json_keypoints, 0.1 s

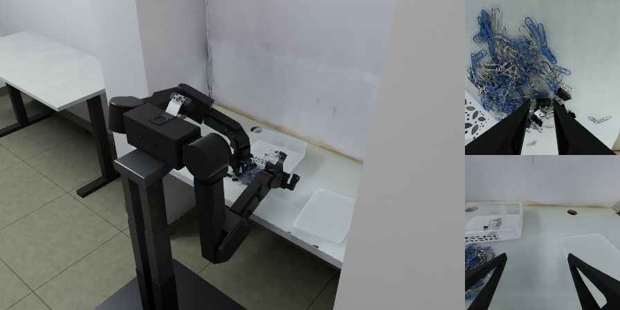R 443 -231 120, 93 0 -36, 0 -100 1, 99. L 425 7 24, 1 0 -100, -97 24 -1, 38. Camera -818 -1002 1214, 63 53 -56, 65 -76 0
{"right": {"points": [331.5, -231.2, 162.9, 443.5, -171.8, 119.4, 443.5, -291.1, 120.2]}, "left": {"points": [423.7, 7.4, 143.9, 396.9, 13.8, 23.6, 453.2, 0.0, 24.3]}}

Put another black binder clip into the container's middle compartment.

{"left": {"points": [422.9, 10.0, 137.8, 395.4, 16.5, 17.5, 452.4, 3.0, 18.0]}}
